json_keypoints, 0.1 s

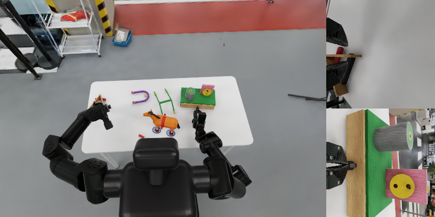R 541 -290 43, 91 -10 -41, -11 -99 0, 0. L 568 381 66, 53 17 -83, -38 92 -5, 30. Camera -96 -15 1280, 47 -2 -88, -3 -100 0
{"right": {"points": [432.3, -277.5, 92.1, 542.1, -280.0, 42.8, 539.8, -299.9, 42.7]}, "left": {"points": [504.4, 360.7, 166.2, 558.0, 404.2, 64.9, 577.1, 358.3, 67.6]}}

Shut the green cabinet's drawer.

{"right": {"points": [432.2, -277.2, 92.0, 542.1, -279.8, 42.7, 539.8, -299.7, 42.7]}, "left": {"points": [509.1, 364.8, 165.6, 562.2, 410.1, 64.9, 581.2, 364.8, 66.5]}}
